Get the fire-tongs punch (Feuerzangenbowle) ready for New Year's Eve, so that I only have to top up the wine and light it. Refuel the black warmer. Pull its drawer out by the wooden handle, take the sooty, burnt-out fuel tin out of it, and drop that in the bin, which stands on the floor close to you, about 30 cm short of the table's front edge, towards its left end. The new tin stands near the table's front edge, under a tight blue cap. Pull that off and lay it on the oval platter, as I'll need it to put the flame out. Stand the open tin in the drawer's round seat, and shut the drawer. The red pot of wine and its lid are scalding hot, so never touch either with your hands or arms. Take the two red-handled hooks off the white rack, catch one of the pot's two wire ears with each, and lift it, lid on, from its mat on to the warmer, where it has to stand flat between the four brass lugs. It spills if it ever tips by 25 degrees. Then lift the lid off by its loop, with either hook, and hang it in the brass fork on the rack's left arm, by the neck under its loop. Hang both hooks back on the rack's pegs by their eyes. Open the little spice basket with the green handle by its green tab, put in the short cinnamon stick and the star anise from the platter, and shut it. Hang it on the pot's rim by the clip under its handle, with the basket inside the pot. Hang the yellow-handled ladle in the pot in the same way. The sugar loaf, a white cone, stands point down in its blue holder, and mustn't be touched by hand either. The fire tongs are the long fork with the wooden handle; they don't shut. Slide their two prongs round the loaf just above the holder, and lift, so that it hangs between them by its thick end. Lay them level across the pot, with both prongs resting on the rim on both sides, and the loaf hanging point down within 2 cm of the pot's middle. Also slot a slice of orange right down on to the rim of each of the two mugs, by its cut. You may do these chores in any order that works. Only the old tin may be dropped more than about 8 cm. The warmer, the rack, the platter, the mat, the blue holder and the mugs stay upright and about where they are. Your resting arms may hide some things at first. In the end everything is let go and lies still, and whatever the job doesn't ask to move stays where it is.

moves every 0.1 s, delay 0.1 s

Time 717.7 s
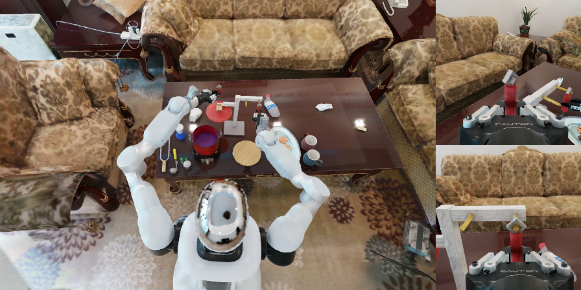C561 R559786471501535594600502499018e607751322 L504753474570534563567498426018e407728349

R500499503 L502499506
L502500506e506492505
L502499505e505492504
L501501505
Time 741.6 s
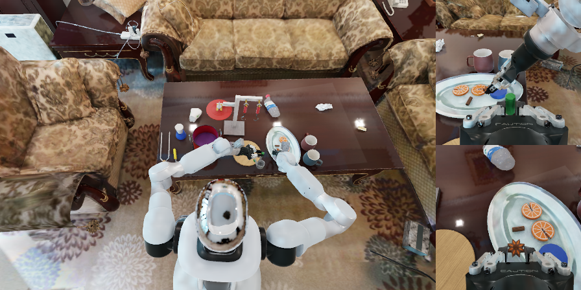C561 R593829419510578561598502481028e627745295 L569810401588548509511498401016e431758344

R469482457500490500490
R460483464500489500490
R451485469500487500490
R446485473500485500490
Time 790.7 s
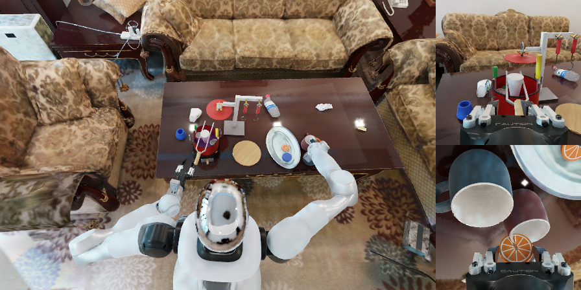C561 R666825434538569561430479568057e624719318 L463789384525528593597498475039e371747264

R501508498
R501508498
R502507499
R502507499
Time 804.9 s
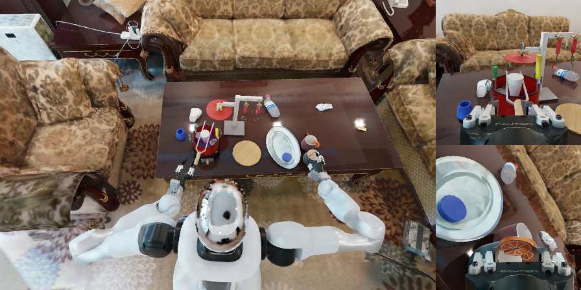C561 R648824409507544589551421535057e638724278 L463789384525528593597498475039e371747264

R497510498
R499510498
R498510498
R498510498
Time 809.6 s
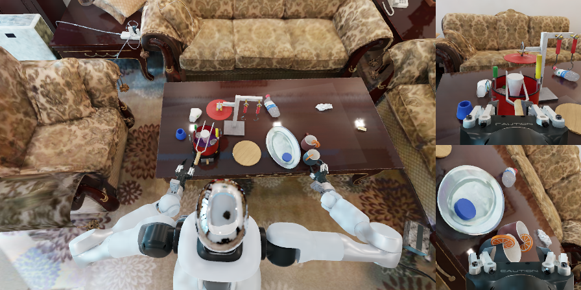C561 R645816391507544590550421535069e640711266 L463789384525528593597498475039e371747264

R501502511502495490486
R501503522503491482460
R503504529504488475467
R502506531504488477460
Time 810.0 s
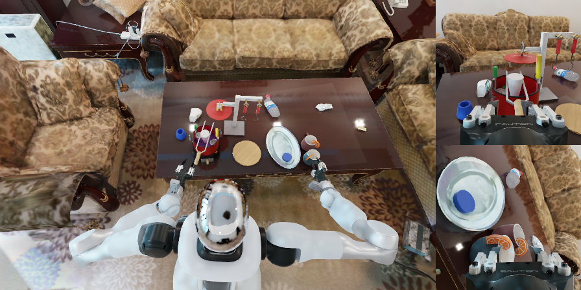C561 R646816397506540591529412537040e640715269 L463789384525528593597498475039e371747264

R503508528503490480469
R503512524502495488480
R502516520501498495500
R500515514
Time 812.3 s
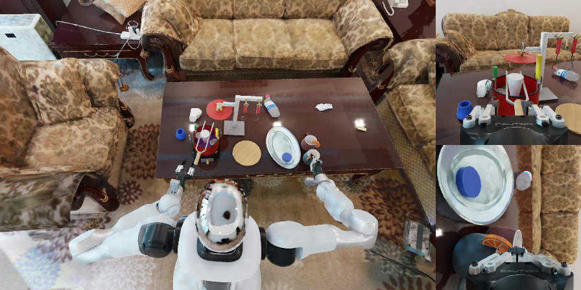C561 R648825411504535593502406535000e637729281 L463789384525528593597498475039e371747264

R500507498
R499507497
R499507497
R499506496
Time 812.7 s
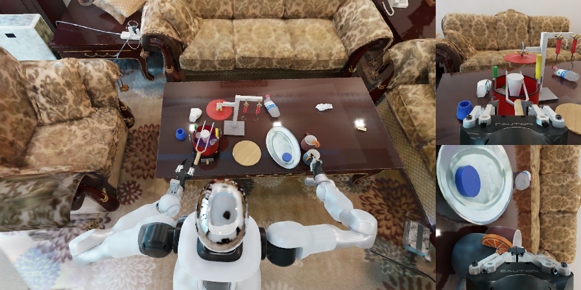C561 R649826412504534594502406534000e637729281 L463789384525528593597498475039e371747264

R499506496
R499506496
R499506496
R499506497
R499506497
R499499497
R499492498
R500482490
R500471484
R501467473500500500514
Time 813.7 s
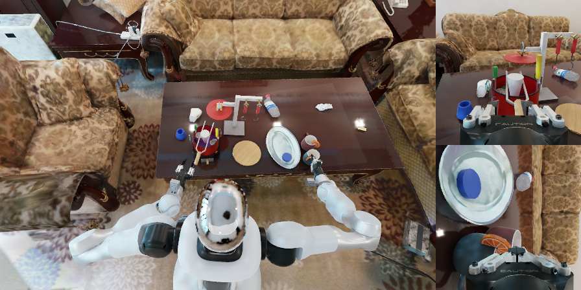C561 R648822408504536593502407536000e638725278 L463789384525528593597498475039e371747264

R499467467500500500510
R499470463501500500540
R497474463500500501540
R498482472500500501540
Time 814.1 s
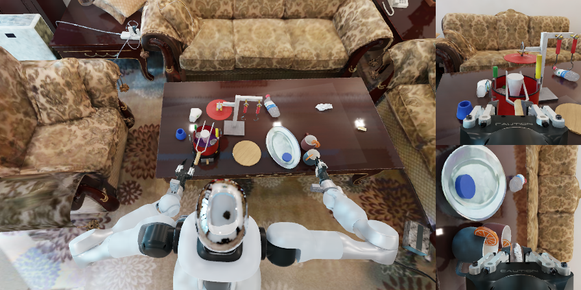C561 R648810395504536593502407536028e640712267 L463789384525528593597498475039e371747264

R499486482500500500532
R498494492500500500520
R499496498500500500510
hold
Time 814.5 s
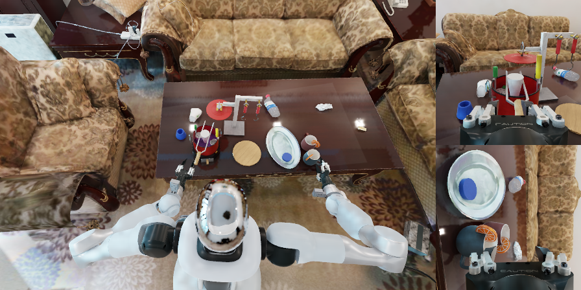C561 R647806389504536593502407536068e640706262 L463789384525528593597498475039e371747264

hold
R501498500
R501498500
hold
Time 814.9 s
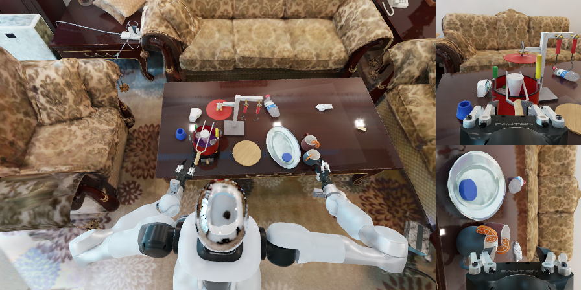C561 R647806389504536593502407536069e640706262 L463789384525528593597498475039e371747264

hold
hold
hold
hold
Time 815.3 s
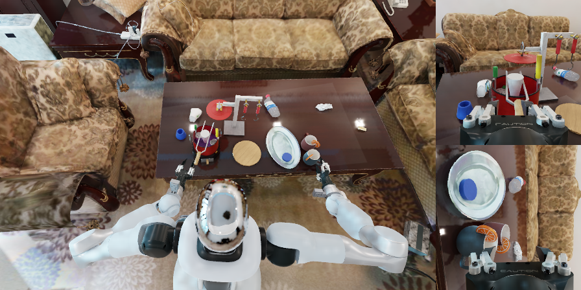C561 R647806389504536593502407536069e640706262 L463789384525528593597498475039e371747264

hold
hold
hold
hold
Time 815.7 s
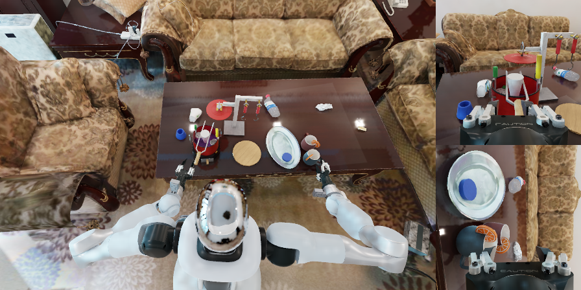C561 R647806389504536593502407536069e640706262 L463789384525528593597498475039e371747264

done
